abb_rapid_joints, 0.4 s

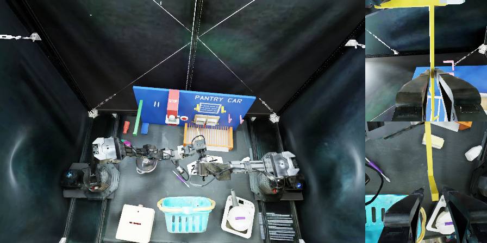R joints 4 13 -20 -18 110 78, 28 -92 266, 32 -21 -92, 17 -95 28, 26. L joints 17 21 32 12 -66 91, 128 -73 234, 9 -97 21, 16 -20 -97, 4. Camera -231 66 1244, 45 -4 -89, 1 -100 5
T_ROB_R: MoveAbsJ [4.1,12.9,-19.8,-17.9,109.6,78.3], vmax, fine, tool0;
T_ROB_R: g_MoveTo 25.5;
T_ROB_L: MoveAbsJ [16.9,21.0,31.7,11.8,-65.7,91.2], vmax, fine, tool0;
T_ROB_L: g_MoveTo 4.4;

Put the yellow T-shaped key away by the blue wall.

T_ROB_R: MoveAbsJ [8.0,17.5,-34.3,-18.3,120.2,79.1], vmax, fine, tool0;
T_ROB_R: g_MoveTo 25.6;
T_ROB_L: g_MoveTo 0.0;
